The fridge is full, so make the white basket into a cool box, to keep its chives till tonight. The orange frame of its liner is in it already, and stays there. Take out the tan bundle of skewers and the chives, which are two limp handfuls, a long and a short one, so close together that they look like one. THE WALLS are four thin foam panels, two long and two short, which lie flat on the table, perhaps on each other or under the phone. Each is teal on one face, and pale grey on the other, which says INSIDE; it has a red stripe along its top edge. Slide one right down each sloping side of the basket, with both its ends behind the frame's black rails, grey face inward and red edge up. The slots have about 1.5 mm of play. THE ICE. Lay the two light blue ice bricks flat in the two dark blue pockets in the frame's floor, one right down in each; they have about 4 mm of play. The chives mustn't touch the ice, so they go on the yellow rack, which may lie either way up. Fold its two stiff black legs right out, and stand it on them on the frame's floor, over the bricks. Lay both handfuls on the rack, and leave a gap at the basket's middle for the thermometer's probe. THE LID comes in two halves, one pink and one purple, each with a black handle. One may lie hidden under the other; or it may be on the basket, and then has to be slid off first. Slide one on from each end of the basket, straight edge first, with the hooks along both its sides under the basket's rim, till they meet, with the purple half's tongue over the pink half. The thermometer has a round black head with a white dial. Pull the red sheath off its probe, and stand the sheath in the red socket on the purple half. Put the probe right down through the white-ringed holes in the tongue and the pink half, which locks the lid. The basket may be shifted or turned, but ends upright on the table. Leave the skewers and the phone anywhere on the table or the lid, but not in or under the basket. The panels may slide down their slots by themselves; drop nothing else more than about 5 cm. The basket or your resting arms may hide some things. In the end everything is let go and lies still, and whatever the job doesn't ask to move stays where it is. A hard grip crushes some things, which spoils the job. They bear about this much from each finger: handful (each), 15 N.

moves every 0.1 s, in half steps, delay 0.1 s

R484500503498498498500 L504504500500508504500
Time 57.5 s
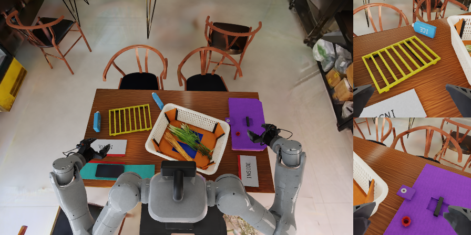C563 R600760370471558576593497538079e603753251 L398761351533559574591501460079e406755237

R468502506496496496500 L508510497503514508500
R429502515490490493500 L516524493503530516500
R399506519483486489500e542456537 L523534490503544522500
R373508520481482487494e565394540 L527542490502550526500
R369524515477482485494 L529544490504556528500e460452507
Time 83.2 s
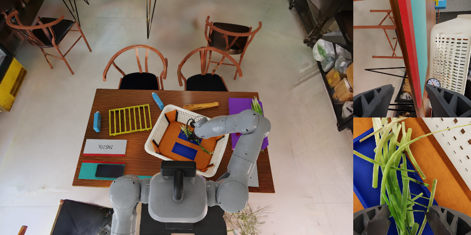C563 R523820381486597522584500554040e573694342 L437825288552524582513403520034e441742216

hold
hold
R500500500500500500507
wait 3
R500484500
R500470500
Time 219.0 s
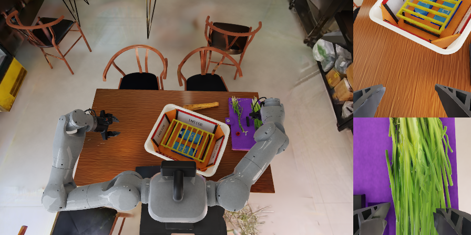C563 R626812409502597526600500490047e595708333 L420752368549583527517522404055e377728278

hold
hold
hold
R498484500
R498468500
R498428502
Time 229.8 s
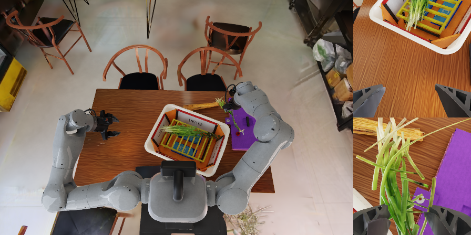C563 R571779407488597521594505534039e584677326 L420752368549583527517522404055e377728278

R387474433502464502500
R387480433502464500500
R389488429502464500500
R391494427502466500500
R393502425502466498500
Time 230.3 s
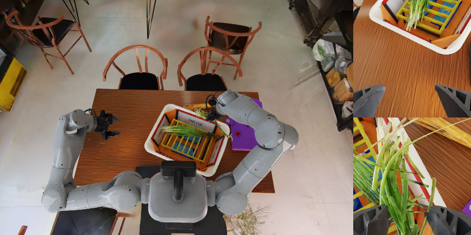C563 R543775389481597518578504562039e581668319 L420752368549583527517522404055e377728278

R391504423502466498500
R391512423502468500500
R393518425502468500500e469496516
R395530427502470498500e460504529
R391538429500472498500
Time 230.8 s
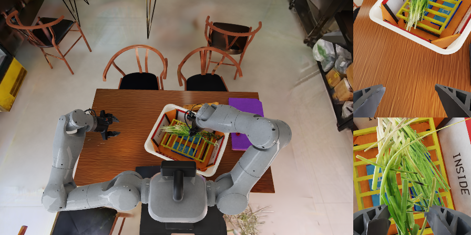C563 R516778371478596515558501582039e573664321 L420752368549583527517522404055e377728278

R414562441498478498500
R439582458500484498500
R472594472498494498500
R489592483
R501568492e493550541
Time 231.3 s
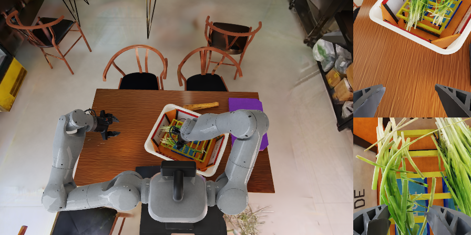C563 R500795361476596513546499589039e561670332 L420752368549583527517522404055e377728278

R502546494e502538528
R498520496498500500518
R498506498498500500518
R498500500500500500510
hold
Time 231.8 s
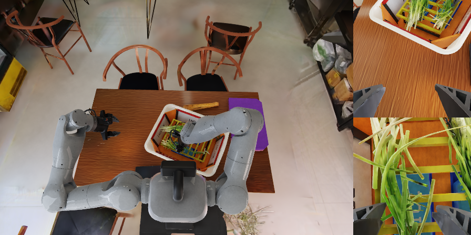C563 R500803361477597512547500589056e560677338 L420752368549583527517522404055e377728278

hold
hold
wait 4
R504486498
R508472497
R528444506494508500500
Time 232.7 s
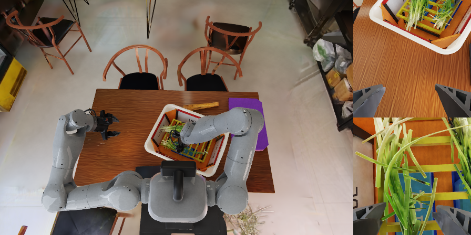C563 R501801360477597511546500589056e561676336 L420752368549583527517522404055e377728278

R549424509488516499500
R580426531482534495500
R601440542474546494500
R614460551476552494495e552498473
R618474551478554493495
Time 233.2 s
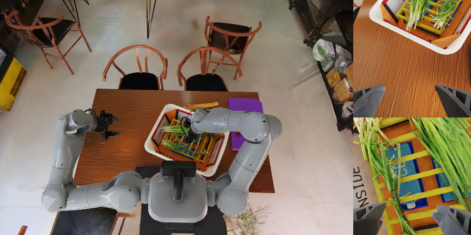C563 R519787363482598497567514573055e571669327 L420752368549583527517522404055e377728278

R621488546482552493495
R623492548486550493500
R621498546490548493500e508502495
R621504548493546492500e500500502
R625508546499540490495
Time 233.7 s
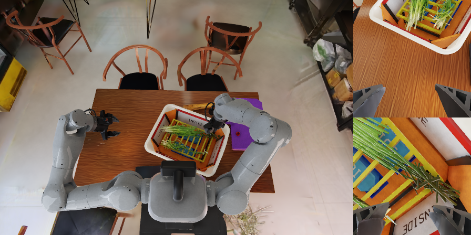C563 R548784374485598490592518533050e579671325 L420752368549583527517522404055e377728278

R623512546503538490495
R621516544505534492495
R621520546507530492500e505520516
R619524548511526491500e503524520
R621528550513522487500
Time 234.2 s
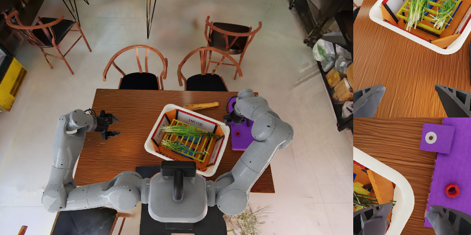C563 R578788386490599499599511505043e582676327 L420752368549583527517522404055e377728278

R616536551515516489495
R612544551515512489495
R597554546513506491495
R585562543514502493500
R556550526510502495500
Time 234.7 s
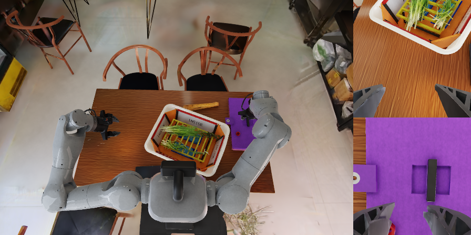C563 R604798401499599514600502496037e586686331 L420752368549583527517522404055e377728278

R535534514
R517514509
R508506501
hold
hold
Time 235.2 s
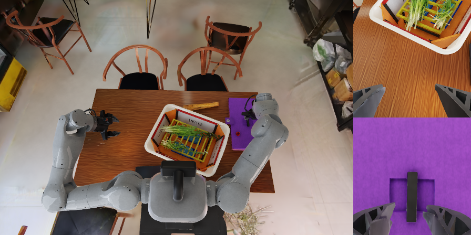C563 R610804404500599517600500495037e588694334 L420752368549583527517522404055e377728278

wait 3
R502510502
R502522506
R503544508502500500495
R499558510502500500495
R498552504498500500492
R498536504498500500494
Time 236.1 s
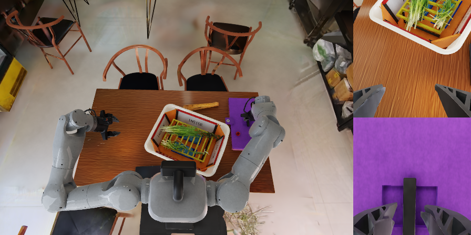C563 R611812405501598518600500495031e588700336 L420752368549583527517522404055e377728278

R498518504500500500471
R498506502500500500473
R500500502500500500487
R500500502500500500487
R500500502500500500487
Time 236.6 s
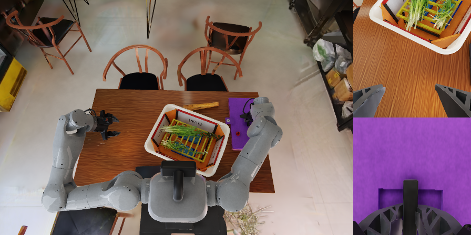C563 R611815406500598517600500495014e587704338 L420752368549583527517522404055e377728278

hold
hold
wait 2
R502486500
R504472502
R512432507
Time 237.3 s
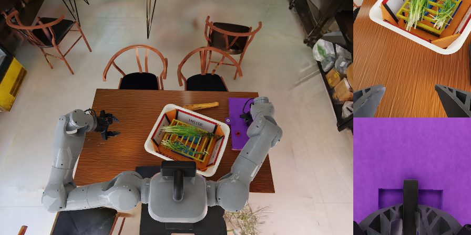C563 R611814406500599517600501495014e587702337 L420752368549583527517522404055e377728278

R521400511
R515376511504492498490
R502370506504484498490
R461398492504462500490
R427430481504442500490
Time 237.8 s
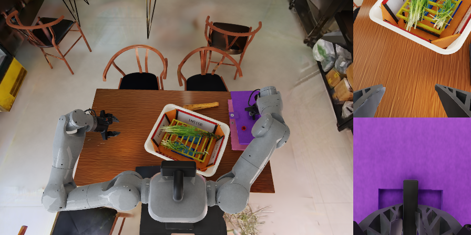C563 R612790406499599517600500506014e587689332 L420752368549583527517522404055e377728278

R406454468500436502490
R410458470500434502490
R410462472500434502490e492458468
R412466472502436500490e494464470
R404470472502436502490
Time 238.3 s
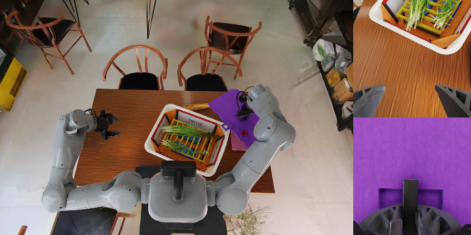C563 R590780398490599513579500562014e583675325 L420752368549583527517522404055e377728278

R408474470502434502490
R408476470502434502490
R410478470500434500490
R408482470500434500490
R408486470502434500490e488488495
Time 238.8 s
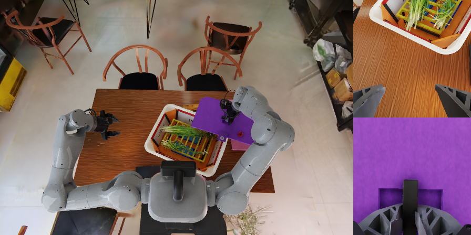C563 R566776390483598504529501596014e578668322 L420752368549583527517522404055e377728278

R408488470500434500490e490492499
R404488470500434502490
R408494470500434502490
R410500466500434500490
R410502468500434500490
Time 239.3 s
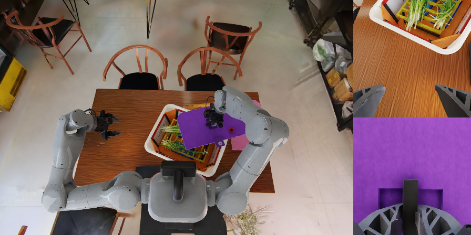C563 R543774382483598494468500595014e572666323 L420752368549583527517522404055e377728278

R410504466500432500490e473506520
R410510466500432500490e471510524
R406514466498434502490
R412526468500436500490
R416536471500440500490
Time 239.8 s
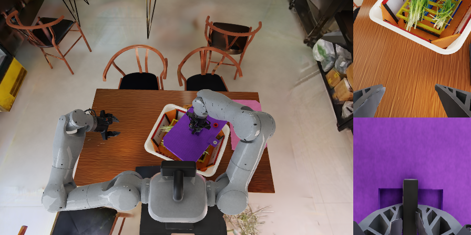C563 R520776373490598486419500559014e563667328 L420752368549583527517522404055e377728278

R449554479498464500490
R482566493500488500490
R502552498e504532526
R502532498e509524517
R498512500500500502517
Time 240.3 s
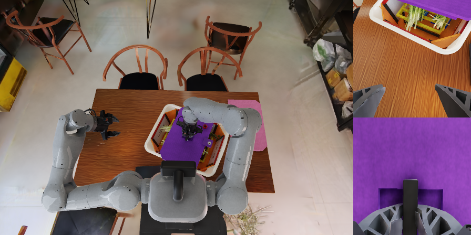C563 R511789370494599484408501539014e556673336 L420752368549583527517522404055e377728278

R500502502500500502517
R500500502500500500513
hold
hold
hold
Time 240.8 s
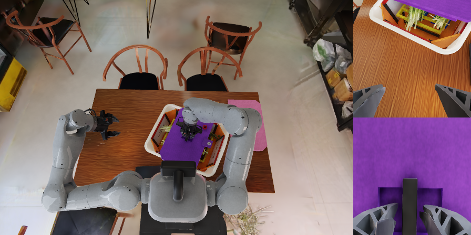C563 R511790370493598484408500539030e558674336 L420752368549583527517522404055e376728279

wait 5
R502486502 L512502499502506502500
R502472504 L526506498502514506500
R525452518508502505500 L558516498509534513500
R552440529519504509500 L582524499513550519500
R589458538529506510500 L600530494513558521495
R609480541535504512500 L606532495514562523495
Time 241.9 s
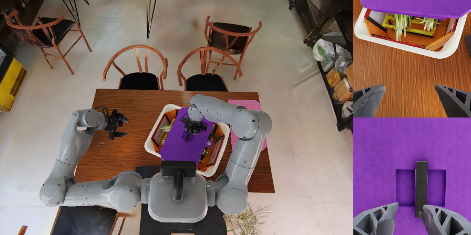C563 R519781375490599493408493540030e566670330 L433755368546586521488530406054e376722285

R620500534531500510500e616512440 L608534493514564525495
R618506532527498508500e611528445 L606534493514564525500
R614516533520496505500 L606534493516566525500e529452600
R614518535518492501500 L606534493516564525500e541464608
R615524537514490497500 L612532493516564523494
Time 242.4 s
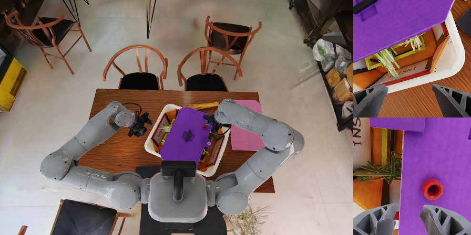C563 R548782385484597518407479531030e590673317 L460763368535593511432533435048e381706306

R617528537510488495500 L608532495516566525494
R614536535504488494500e542550495 L606530497516564523495
R616540533497488492500e533552508 L606530499516564523500
R612544533493486490500 L606530499516564525500e609488599
R610548535489488489500 L606530499518562523500e616498589
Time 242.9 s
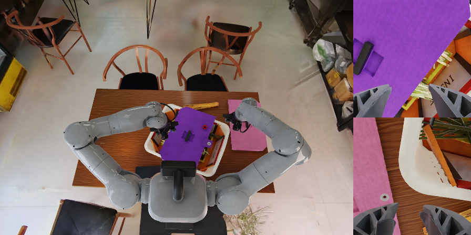C563 R578790395487597521403483516030e600684316 L487771368518598510402519491041e402696333

R610554535485488487500 L602526497515558521494
R608558535481488485500 L594524498513554521494
R598562530481492485500 L564516502509538513495
R588564526481494487500 L540512501505522508500
R561550514485496491505e448562561 L518506505502510504500
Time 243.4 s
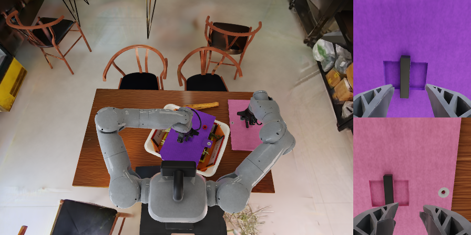C563 R604803403496600506400496506030e595698330 L509777368507599515407501536034e427694348

R541534509492500493505e453542545 L506502500
R526514502493498492500
R514506499 Le502490498
Le502490498
hold
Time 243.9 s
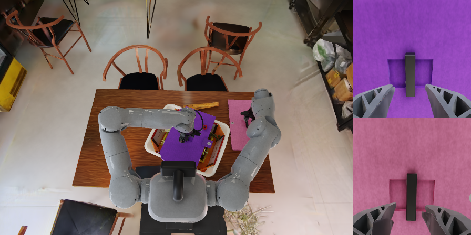C563 R611808405500600500400500505034e587707338 L511777368507599516408500539034e430694348

hold
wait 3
L502512502
L502524504
L503544508
L503556510
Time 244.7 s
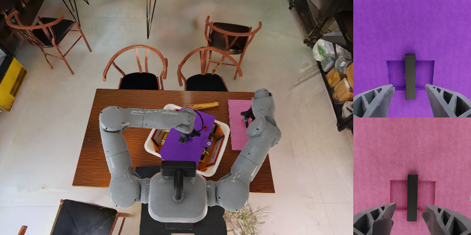C563 R611808405500600500400500505034e587707338 L511781369507598516408500539034e430695349

L500550506500498500492
L500536504500498500492
L502516502500500500470
L500506502500500500473
L500500502500500500487
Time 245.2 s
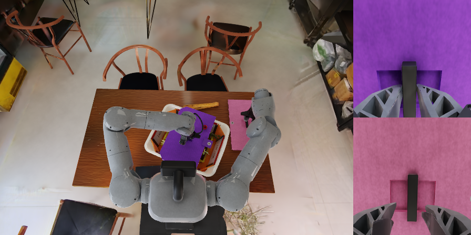C563 R611808405500600500400500505034e587707338 L511789370507598516408500539014e432699351

L500500502500500500486
L500500502500500500486
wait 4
L500486500
L500472500
L467464518
L432466534
L405480546
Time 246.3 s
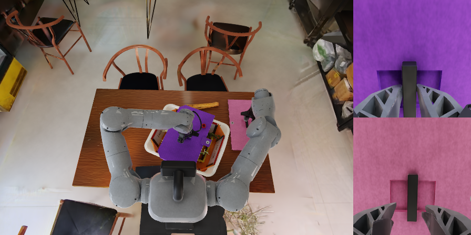C563 R611808405500600500400500505034e587707338 L507785372507599515408500539014e427698349

L395494547e406528466
L387498549e405540462
L391498545
L393496547
L391498549
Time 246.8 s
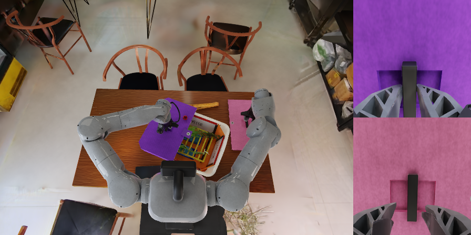C563 R611808405500600500400500505034e587707338 L479783384507599516408500540014e406703339

L389498551
L389498551e451534459
L389498551e471472462
L391498551
L395506545
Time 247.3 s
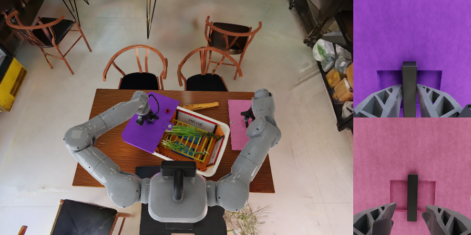C563 R611808405500600500400500505034e587707338 L453784396509598515409502540014e395704330

L404518540
L449528517e506484500
L486526505
L500512502
hold
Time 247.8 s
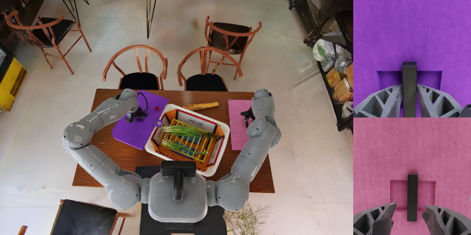C563 R611808405500600500400500505034e587707338 L438789402507599515408500539014e396696328

hold
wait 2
L500506502502502500490
L500512500
L502516496
L504516496e516478507
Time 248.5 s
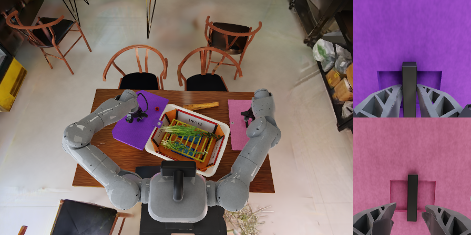C563 R611808405500600500400500505034e587707338 L438791403507598516408500540014e396696329

L512510493e523468509
L513502489
L521502485
L527502484
L537502480e525472508
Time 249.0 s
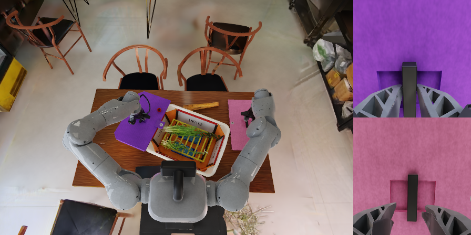C563 R611808405500600500400500505034e587707338 L442792401507598517408500539014e400692330

L545500477e531468510
L552500471
L560500470
L568502466
L572502465
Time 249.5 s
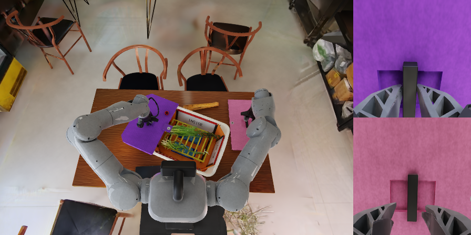C563 R611808405500600500400500505034e587707338 L455792395507598517408499539014e407686333

L570502465500502500514
L570502465
L568502466498502500496
L568502466498502500489
L566502466500502500495e525508518
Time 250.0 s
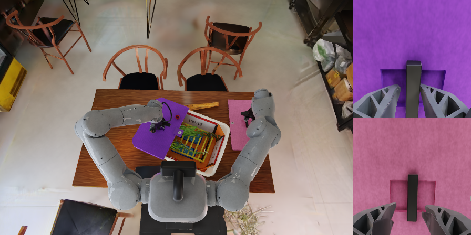C563 R611808405500600500400500505034e587707338 L473792388507598517408500539018e415683337

L562502466e521512519
L548502473
L533502480
L521502487
L519504485
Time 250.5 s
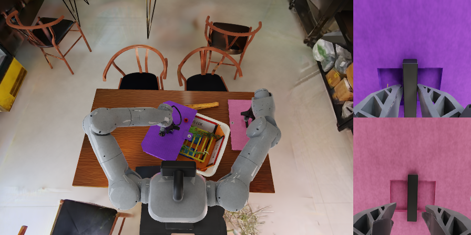C563 R611808405500600500400500505034e587707338 L484792383507598518408499539015e421683340

L509504489
L503502492
L500502494498500500514
L498502496498500500514
L496502496498500500507
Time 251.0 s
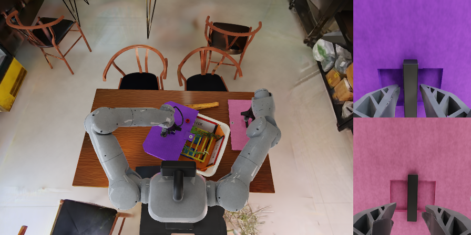C563 R611808405500600500400500505034e587707338 L486792382507598518408499540025e422683341

L498502496
L498502496
L498502498
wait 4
R498512500 L498484496
R498524500 L497466492
R498546500 L498456494
R496560502 L500454494
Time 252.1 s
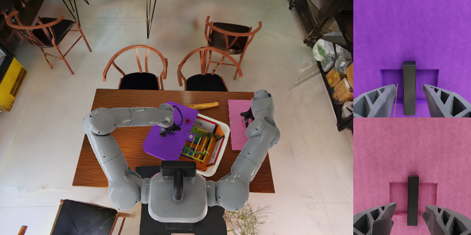C563 R611812405501600500400501505034e587709339 L485788381507598516408500539029e421681339

R496552498500500502492e475538518 L500472498
R496538498500500502492e477526516 L500490500e492504499
R510516495498500496470 Le494508502
R504506498500500498473
R500500500500500500487
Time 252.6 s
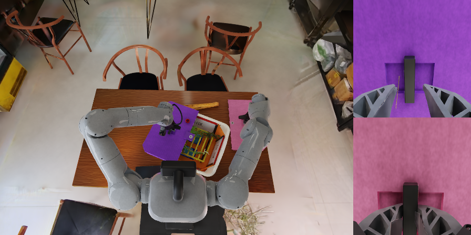C563 R611821405500600500400500505014e583716342 L485784380507598517408500539029e419680337

R500500500500500500487
R500500500500500500487
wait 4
R502484502 L499496486496496498500
R504468502 L496494472494490494500
R512426507 L490486439485476487500
R519394511 L482482409477466483500
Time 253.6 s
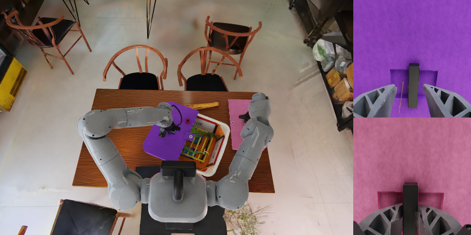C563 R611817405500600499400500505014e583712341 L485783375509599513406505534029e416680335

R521368511e493418488 L479490397471460480506e417524455
R516360505e487414487 L479498393468454476506e403548450
R498376464498492502490 L483506395466450474506
R473398430497484508490 L482512401464450474500
R454424401497488510490 L482518411464450476505
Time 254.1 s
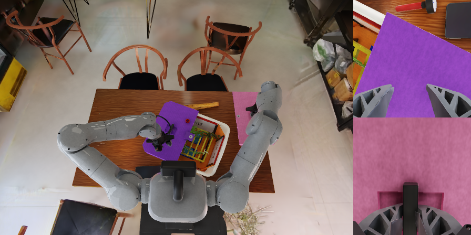C563 R612788400498600497400498500014e582690335 L480781349529595493405528489036e395688321

R449440391497494508490e479384427 L484520415464448476500
R440456384497502508490e461394430 L485524421464448476505e423614399
R450464381496510500490 L487528425464448476500e436634376
R446478377500520498490 L490534433464448476500
R442488379502528496490 L490536437464448476500
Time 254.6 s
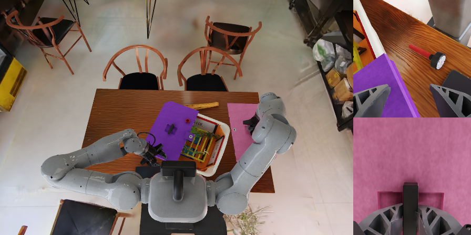C563 R599778371493600493400493502014e577665318 L475788329554583485429534438043e378713295

R444504375503536492490e426436439 L490540445464446476506
R448516377505542490490e420448447 L493542450464446476506e534568347
R457538393503538490490 L489552461463446478506e536520379
R465554416503532492490 L482562469463446480500
R481548453500518496490 L483570481465448482505
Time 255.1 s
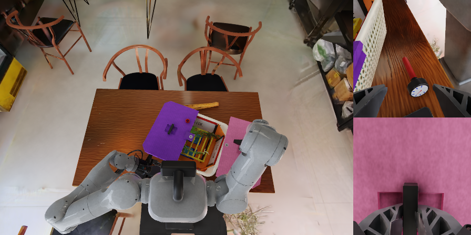C563 R586783343499600501406499535014e562652306 L473799318575566493473520406051e382735260

R493538478 L485576491467452484500
R500520500e521510511 L490558499477466487500e502498496
R498508500e516504499 L494540500486480493500e495496508
R498500504 L496522498492492499500
R498498504 L498508498
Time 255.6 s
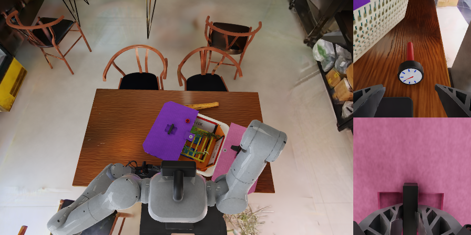C563 R584790338500600499409501540014e563654309 L470812317582557505505501400055e385736252

R498498504
R500498504
hold
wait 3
R498508502
R498514504
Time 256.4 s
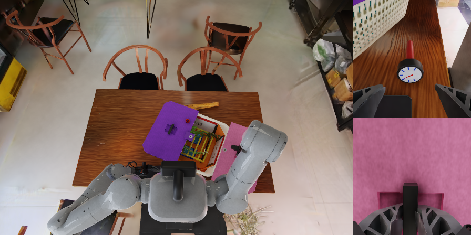C563 R584789339500600500408500540014e564654309 L470813317582557505505501400055e385736252

R496520504
R496520504
R488512505
R482504505
R475502510
